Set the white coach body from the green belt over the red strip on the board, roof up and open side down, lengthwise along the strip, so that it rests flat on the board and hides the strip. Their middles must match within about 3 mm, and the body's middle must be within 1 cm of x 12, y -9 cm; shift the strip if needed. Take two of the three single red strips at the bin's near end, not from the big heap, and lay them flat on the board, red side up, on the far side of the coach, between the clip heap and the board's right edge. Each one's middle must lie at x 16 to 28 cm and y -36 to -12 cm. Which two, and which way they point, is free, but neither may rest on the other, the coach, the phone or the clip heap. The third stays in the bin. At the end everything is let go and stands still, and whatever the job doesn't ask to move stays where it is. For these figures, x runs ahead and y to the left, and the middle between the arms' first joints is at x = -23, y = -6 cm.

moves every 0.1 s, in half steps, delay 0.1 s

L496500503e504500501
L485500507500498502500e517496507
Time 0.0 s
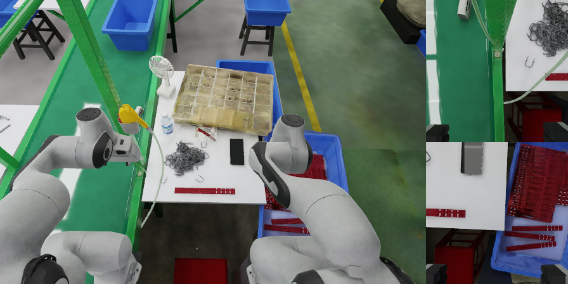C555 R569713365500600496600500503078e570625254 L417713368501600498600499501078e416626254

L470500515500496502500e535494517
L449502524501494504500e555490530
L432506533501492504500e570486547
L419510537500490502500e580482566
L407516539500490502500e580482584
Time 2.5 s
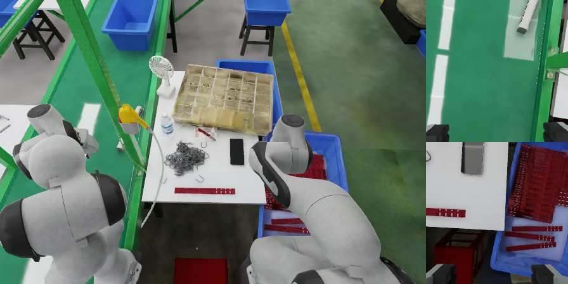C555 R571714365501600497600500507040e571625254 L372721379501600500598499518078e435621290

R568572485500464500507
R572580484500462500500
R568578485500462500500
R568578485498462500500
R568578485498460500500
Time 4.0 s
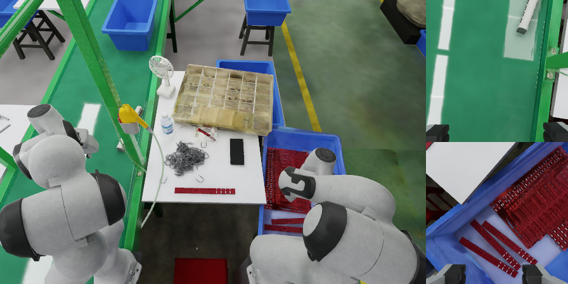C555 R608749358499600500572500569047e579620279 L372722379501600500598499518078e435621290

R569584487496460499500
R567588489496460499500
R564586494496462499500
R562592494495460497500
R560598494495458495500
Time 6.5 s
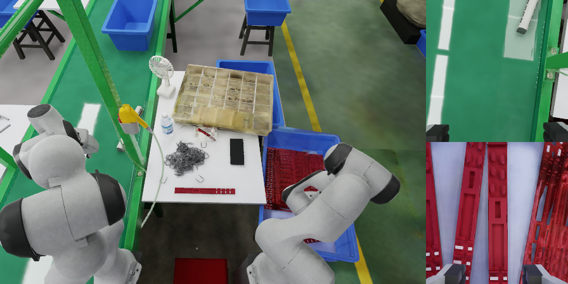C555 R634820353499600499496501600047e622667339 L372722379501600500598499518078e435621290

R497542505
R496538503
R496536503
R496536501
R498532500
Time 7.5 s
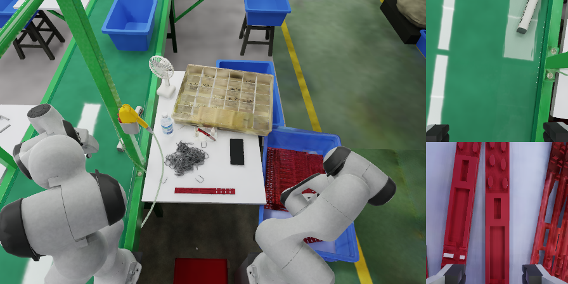C555 R634826353499600499495501600047e625674341 L372722379501600500598499518078e435621290

R498510500
R498506502
hold
hold
hold
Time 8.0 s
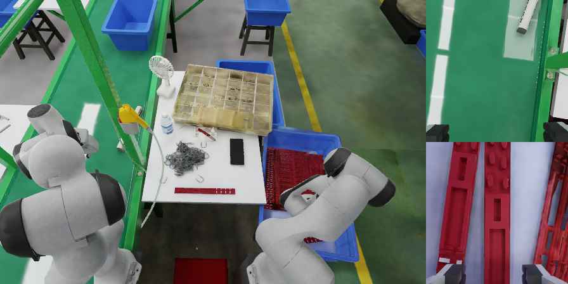C555 R633828353499600500495500600047e626676341 L372722379501600500598499518078e435621290

hold
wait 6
R502506500500500500488
R502516502500500500488
R502526502
R502532502500500500505
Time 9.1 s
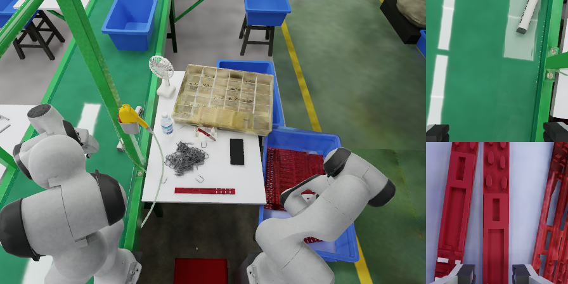C555 R633828353499600500495500600035e626676341 L372722379501600500598499518078e435621290

R502534502
R502532500
R504528499
R504524499
R506520499
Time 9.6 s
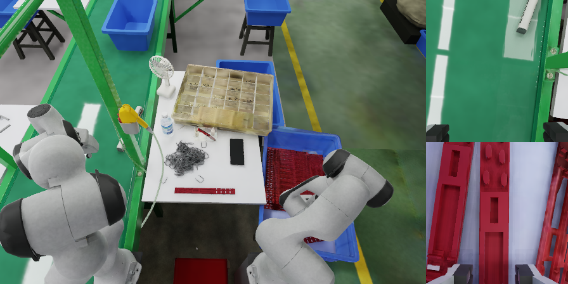C555 R633831354498600500494500600035e626679341 L372722379501600500598499518078e435621290

R506518499
R506516497
R506516497
R504518497
R506520497
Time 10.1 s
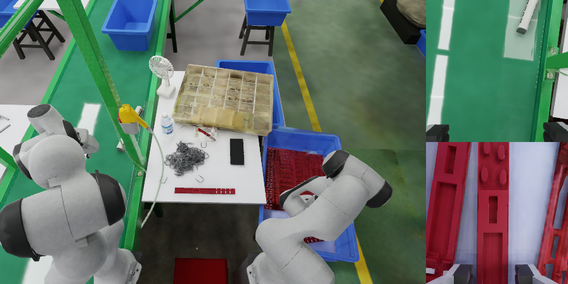C555 R633832354498600500494500600035e627681342 L372722379501600500598499518078e435621290

R506522497
R506520497
R505518495
R505514495
R505512495
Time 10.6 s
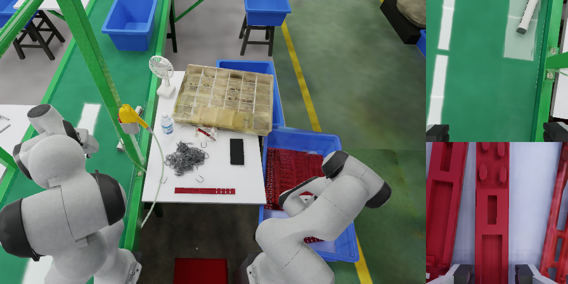C555 R633834354498600500494500600035e627682342 L372722379501600500598499518078e435621290

R506512497
R506510497
R506510497
R504508497
R502504500
hold
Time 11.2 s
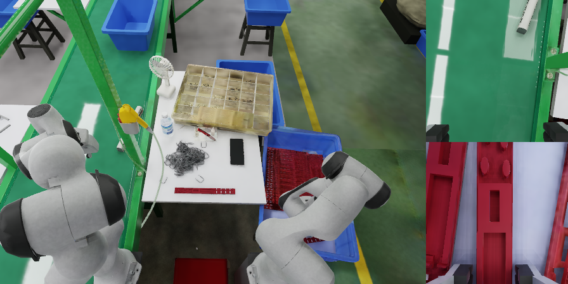C555 R634835353499600500495500600035e627684342 L372722379501600500598499518078e435621290

hold
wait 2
R498498500498500500494
R498498500498500500494
R498498500498500500489
R498498500498500500489
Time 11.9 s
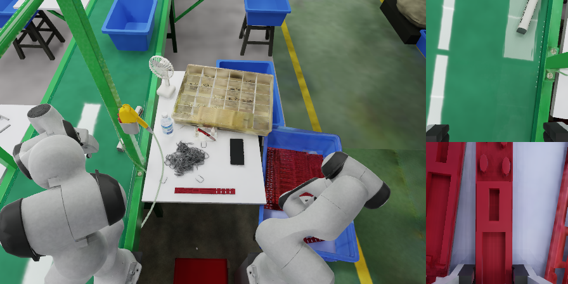C555 R634836354499600500495500600028e627684342 L372722379501600500598499518078e435621290

R498498500498500500494
R500498498500500500494
R500450498500500500494
R500404498500500500504
R500358498
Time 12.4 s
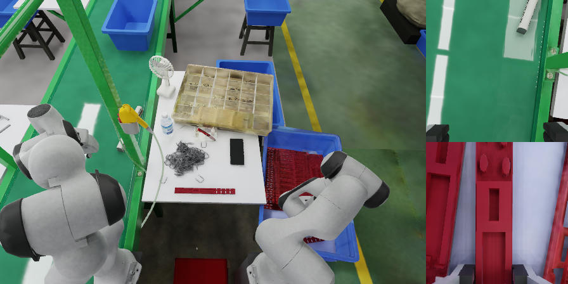C555 R634834354500600500495500600028e625680342 L372722379501600500598499518078e435621290

R495326495
R491358491
R486352486
R485350482
R483338482
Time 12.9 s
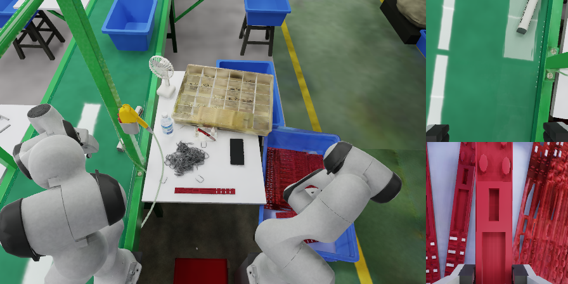C555 R635810356500600501495499600028e617658336 L372722379501600500598499518078e435621290

R481326485
R460322492
R458366491
R440372493498500502500
R425404498
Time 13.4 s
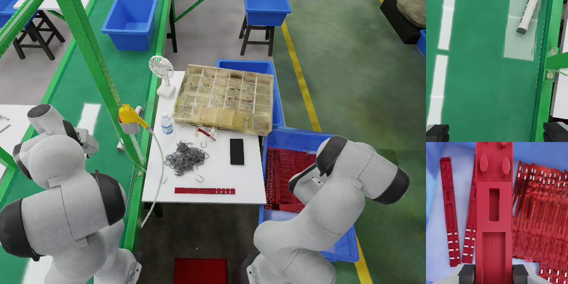C555 R632785358500600500495500600028e600636326 L372722379501600500598499518078e435621290

R414422504498502502500
R404434509
R427454502
R427468502
R426478504498502502500
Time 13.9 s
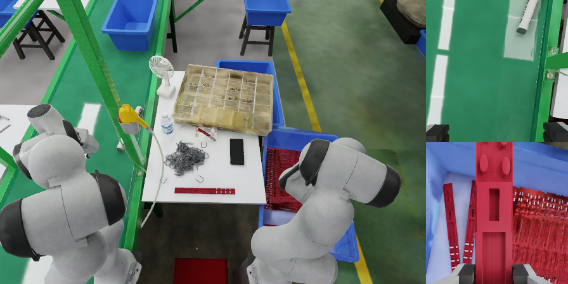C555 R618775362500600500496500600028e586628319 L372722379501600500598499518078e435621290

R414484510
R432488507
R429488510
R427488510498502502500
R417490513
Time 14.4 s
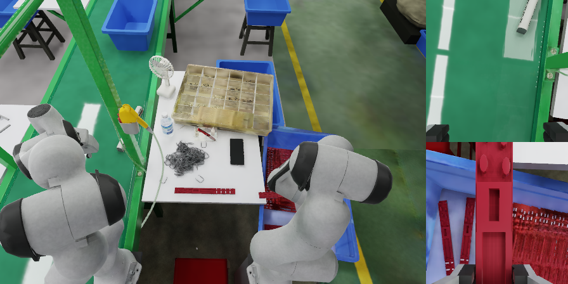C555 R605774367500600500497500600028e580626319 L372722379501600500598499518078e435621290

R433490509
R429490510
R425490512498502502500
R413490516
R431490511
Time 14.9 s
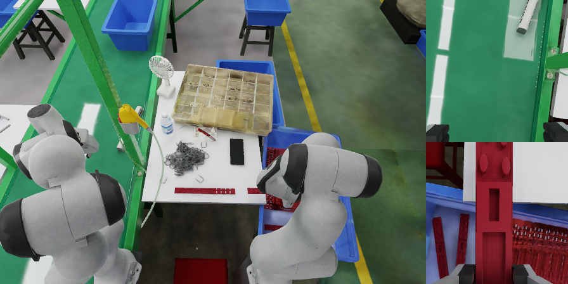C555 R591774371500600500499500600028e575626320 L372722379501600500598499518078e435621290

R428490516
R426490520498502500500
R417492526
R434492521
R434494521
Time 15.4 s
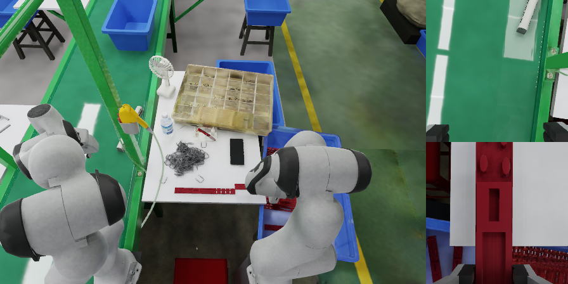C555 R576773376500600501500499600028e570626320 L372722379501600500598499518078e435621290

R433496523
R423498527498502500500
R439500522
R435504523
R431508525
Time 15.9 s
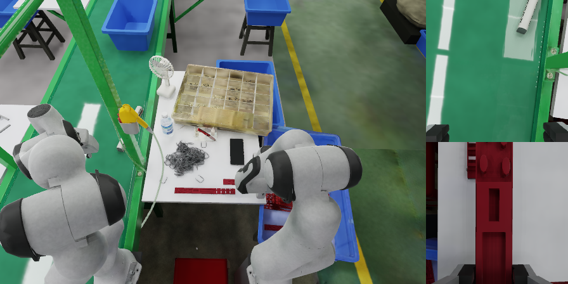C555 R563771380499600502501498600028e565626320 L372722379501600500598499518078e435621290

R420510529
R437510524
R439526524
R449538520
R451546520
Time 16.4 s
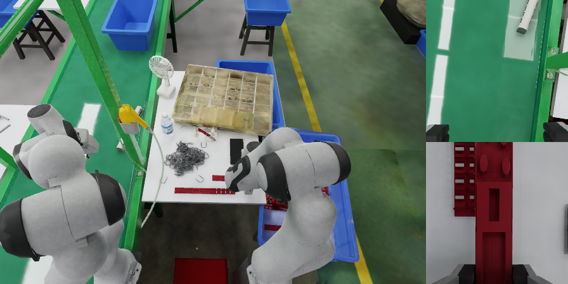C555 R550772385499600502501498600028e560628323 L372722379501600500598499518078e435621290

R455548520
R468540515
R484540513
R495538509
R499538506
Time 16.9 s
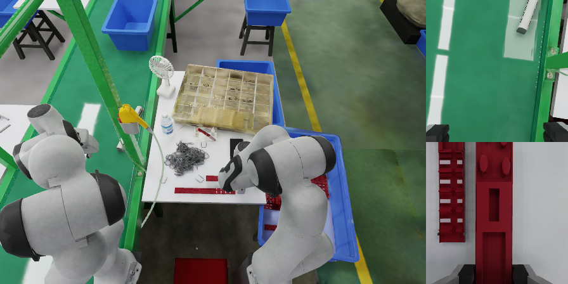C555 R545778387500600500501500600028e556632328 L372722379501600500598499518078e435621290

R501536504
R499530504
R499528504
R499526504
R499528504
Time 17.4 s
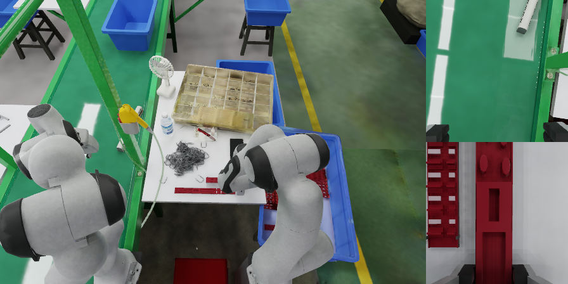C555 R545782386500600499501501600028e555635332 L372722379501600500598499518078e435621290

R499526504
R501520506
R501516506
R501510506
R501508504
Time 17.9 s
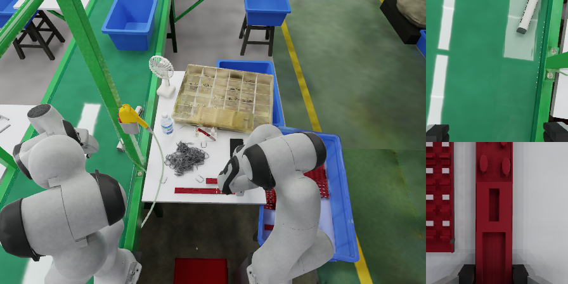C555 R545784387501600499501501600028e554637334 L372722379501600500598499518078e435621290

R501508504
R500508502
R500506502
R500504502
hold
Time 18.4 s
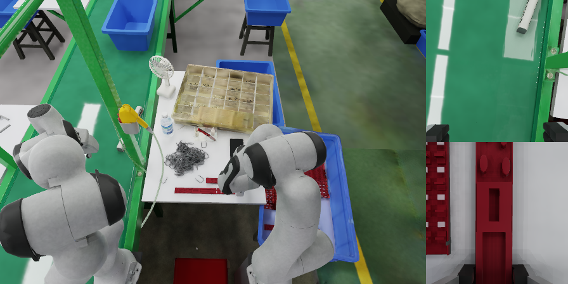C555 R544785387500600500502500600028e555637335 L372722379501600500598499518078e435621290

hold
hold
hold
R502498500500498500514 L499510529500504500478
R502498500500498500509 L499518557500506500478
R502498498500500500506 L501518557500506500492
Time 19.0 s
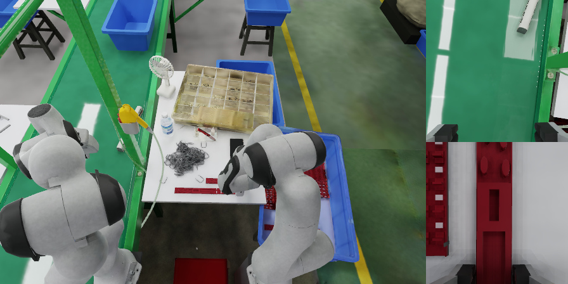C555 R544785387500600500501500600041e555638336 L372722380500600500599500517046e433621291

L500524577499506496509
L496528590501508496500
L492522576501506494500
R507468495 L492524576501504494500
R515440490 L492524574501504494500
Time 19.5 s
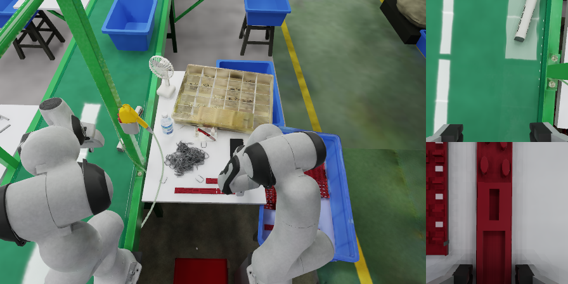C555 R544785387500600500501500600035e556636334 L373725391499600500599501512055e424620297

R522412484 L492524578501506494500
R545412466 L495526582501506494500
R567422449 L495526582503506493500
R583438436 L495528584503504491500
R566460443 L496522565503502491500
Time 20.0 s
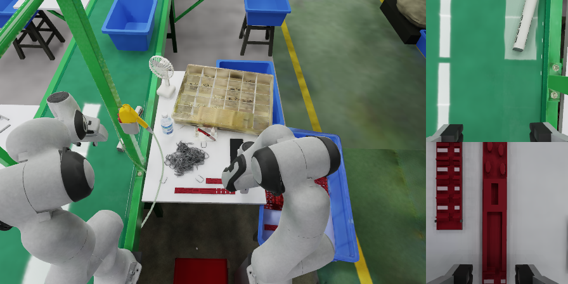C555 R552775385499600502501498600035e560630326 L374729402498600499600502508055e413621304

R565472441496500501509 L496522563503502491500
R567482440496500501509 L498524565503504493500
R577486437496502501505 L500526573503506493500
R560488448 L502522562503504493500
R563488449 L504526564503504491500
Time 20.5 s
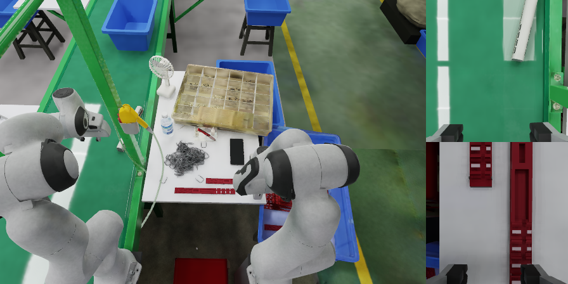C555 R565773377499600499502501600044e566627320 L374733410498600499600502505055e402623310

R564488447 L505528566503504493500
R574488443 L506530572503504493500
R559488452 L504526560501502494500
R563486451 L504528560501502494500
R565488449502504502500 L502530562501502494500
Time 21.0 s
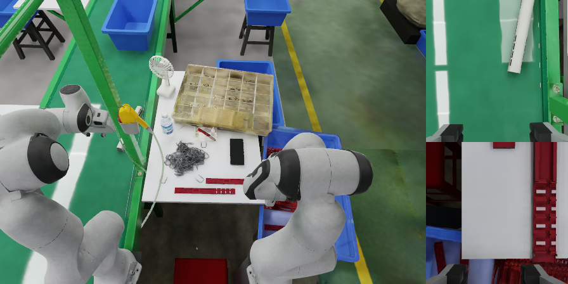C555 R577773370500600499501501600044e571625317 L376737419499600500600501501055e394627317

R574488443 L503534566501504494500
R559488452 L501528557501502494500
R561490450 L503532556499502494500
R563490449502504500500 L503534558499504494500
R572492444 L504536562499504496500
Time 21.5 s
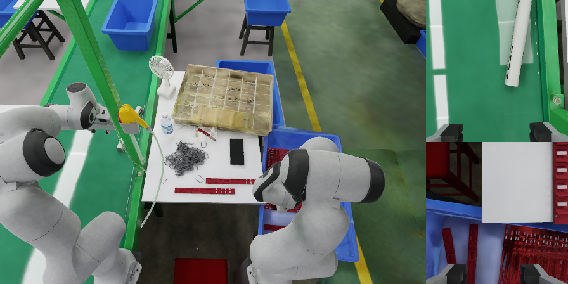C555 R589773362499600499503501600044e576624315 L378741427499600501600501498055e388632323

R555492455 L502530552
R557500452 L504534552497502496500
R561506452 L505536554497502496500
R568514446502504502500 L505538558497504496500
R552514457 L504532548497502494500
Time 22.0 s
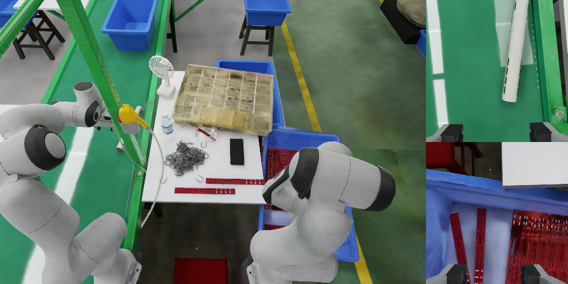C555 R602774354499600500504500600044e581624314 L381746435499600502600501495055e385638330

R550530457 L504536548495502495500
R548544460 L504538550495502497500
R554558457 L507542556495502497500
R541552465496504501500 L503534546
R536564474 L505538546495502497500
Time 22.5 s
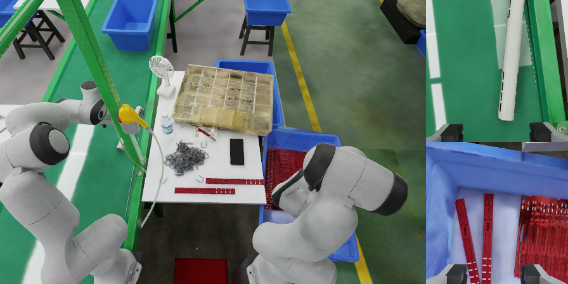C555 R613779346500600501506499600044e591628317 L384752442500600502600500492055e383644337

R534576482 L504540548496502499500
R538590482 L506544552496504499500
R532578483 L505536544
R528588483 L505538546
R522596488 L506540548495502497500
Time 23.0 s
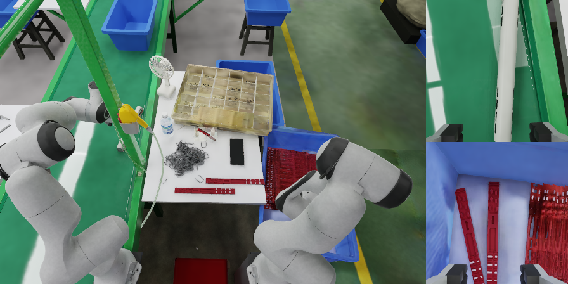C555 R618790343499600500506500600044e604638326 L387757449500600502599500488055e383650343

R521606491498502500500 L506544552
R517588491 L503538542496502499500
R513594492 L503540544496502499500
R511598494 L503542546496504499500
R510602496 L504544550496504499500
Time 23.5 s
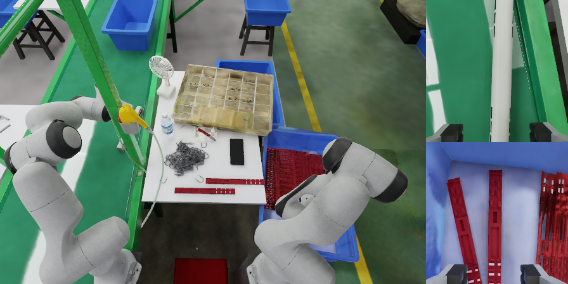C555 R620804342499600500507500600044e614653335 L391763455500600502599500486055e384657349

R508588497 L501538542
R508582497 L500538540495502497500
R508572497 L498534535
R510564496 L495530533496504499500
R510554496 L493528530496504499500
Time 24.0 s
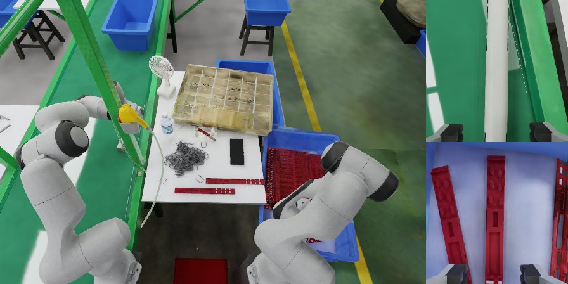C555 R620817342498600500506500600044e620666341 L393768461500600502599500484055e385664353

R510546496 L492524526496504499500
R508540499 L491522522496504499500
R508534499 L491520518496504499500
R508532497 L490520516496504499500
R508530497 L490518516496504499500
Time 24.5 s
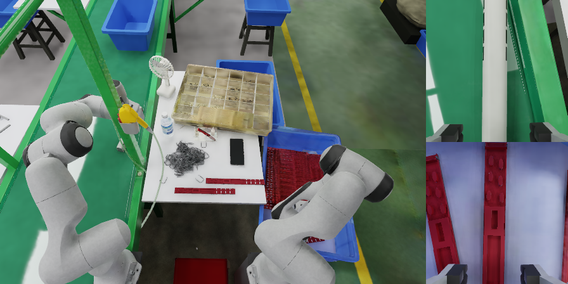C555 R620823342498600500506500600044e622673343 L395770464500600502599500483055e386667356

R508530497 L490518516495504497500
R508524497 L490516512495502497500
R508518497 L487514510495502497500
R508512497 L487514506
R508508497 L487512506496502499500
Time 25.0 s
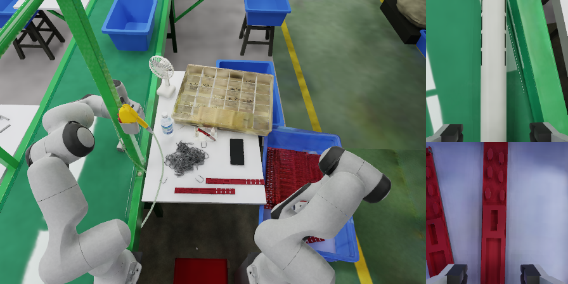C555 R620826342498600500506500600044e623677343 L395771465500600502599500483055e386669357

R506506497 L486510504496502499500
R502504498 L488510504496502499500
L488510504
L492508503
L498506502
